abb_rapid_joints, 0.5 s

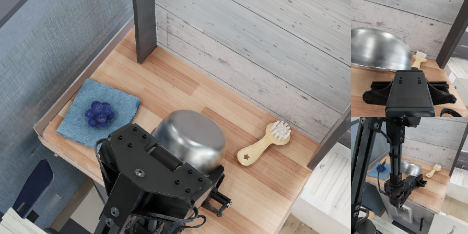R joints -3 38 64 1 -95 -13, 297 -23 41, 98 -7 -16, -3 -97 25, 8. Camera 80 -107 779, 32 23 -92, 58 -81 0
MoveAbsJ [-3.5,37.7,64.0,0.6,-95.3,-13.0], vmax, fine, tool0;
g_MoveTo 7.8;

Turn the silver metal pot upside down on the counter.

MoveAbsJ [-3.2,37.8,63.7,1.8,-95.6,-12.3], vmax, fine, tool0;
g_MoveTo 0.0;
